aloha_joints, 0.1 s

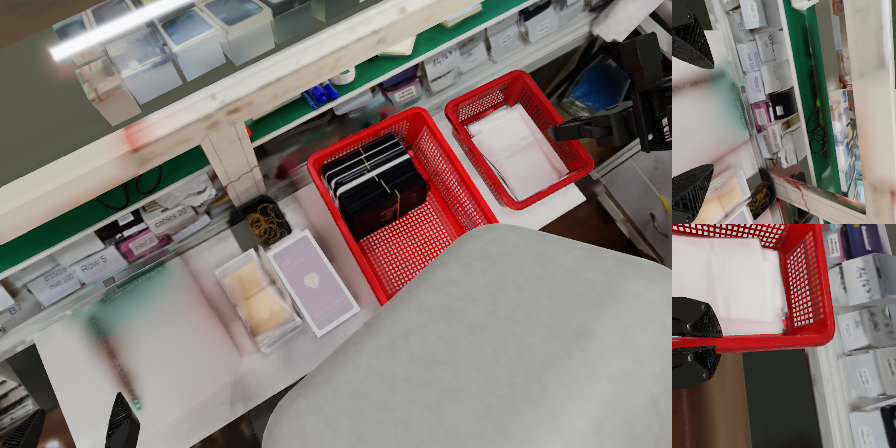R joints -17 -93 62 -92 -96 10 10, 353 -534 58, 49 15 -86, 1 -99 -17, 4. L joints 56 7 49 -160 29 49 -33, 268 334 239, 78 -23 -58, -27 -96 2, 92. Camera 149 38 889, 26 -13 -96, -45 -89 0
[0.982, 0.128, 0.854, -2.796, 0.501, 0.853, -0.575, 1.00, -0.288, -1.621, 1.076, -1.609, -1.673, 0.168, 0.171, 0.05]

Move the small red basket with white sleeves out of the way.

[0.982, 0.128, 0.854, -2.796, 0.501, 0.853, -0.575, 1.00, -0.287, -1.622, 1.077, -1.612, -1.680, 0.166, 0.164, 0.30]
